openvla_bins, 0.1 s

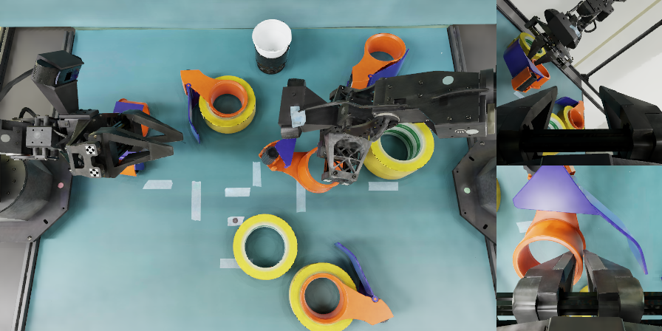R 138 -29 615, -16 23 96, 15 -95 26, 6. L -113 -32 473, 100 1 -5, -5 40 -92, 50. Camera 679, -4 -28 -96

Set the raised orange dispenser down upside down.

129 129 134 127 134 121 0 128 128 128 128 128 128 203
